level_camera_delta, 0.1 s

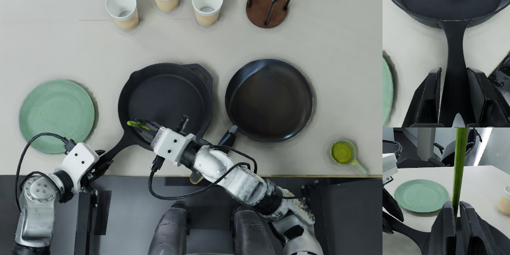R -120 697 150, -86 11 51, 49 -17 86, 6. L -210 800 100, 52 70 50, 69 0 -73, 25. Camera 865, -3 98 20, 100 3 0

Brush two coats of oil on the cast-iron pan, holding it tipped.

R485498498503496501494 L500500500500500500475
